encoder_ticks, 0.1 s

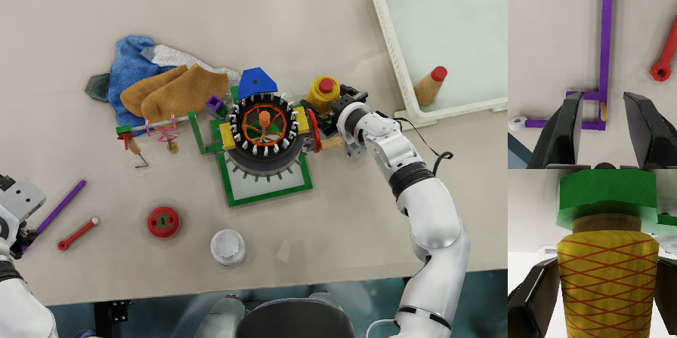R joints -81 -41 90 47 -90 -14 -17, 455 -99 51, 67 43 -61, -54 84 0, 62. L joints -66 90 -85 45 -40 10 -65, 236 420 51, 18 -6 -98, -64 -76 -7, 30. Camera 90 39 927, 26 -1 -96, -4 -100 0
1125,1587,3071,2586,1022,1893,1860,62,1296,3069,1081,2561,1593,2159,1312,30

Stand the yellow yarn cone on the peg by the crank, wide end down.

1125,1588,3072,2589,1023,1893,1858,27,1296,3069,1081,2561,1593,2159,1312,31
